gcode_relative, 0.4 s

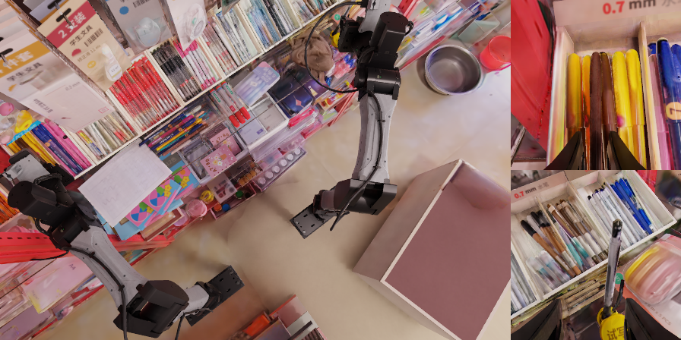R 355 -512 135, 83 -42 -35, -50 -85 -15, 41. L 532 343 70, 94 13 -31, 9 -99 -14, 18. Camera 62 7 802, 18 -13 -98, -59 -81 0

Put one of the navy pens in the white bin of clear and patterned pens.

T1 G91 G1 X-4.6 Y43.2 Z8.0 A-3.0 B0.9 C6.7 S42.5
T2 G91 G1 X-30.6 Y-13.6 Z6.7 A1.0 B1.5 C-3.8 S17.1
